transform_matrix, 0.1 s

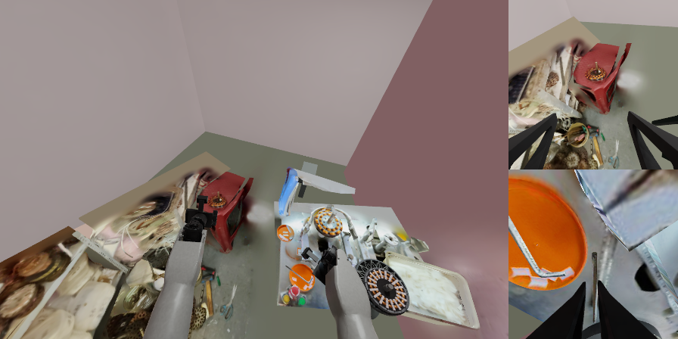R 375 -233 12, 1 0 -100, 71 -71 0, 15. L 608 297 144, 79 10 -60, 0 -99 -16, 89. Base. Camera 158 59 868, 72 0 -70, 0 -100 0
right matrix: 0.705 0.709 0.006 0.375 0.709 -0.705 0.001 -0.233 0.005 0.004 -1.000 0.012; gripper: 0.015
left matrix: 0.609 -0.003 0.793 0.608 -0.128 -0.987 0.095 0.297 0.783 -0.160 -0.601 0.144; gripper: 0.089
base: 0.000 0.000 0.000

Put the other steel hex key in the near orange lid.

right matrix: 0.705 0.709 0.007 0.375 0.709 -0.705 0.000 -0.233 0.005 0.005 -1.000 0.012; gripper: 0.004
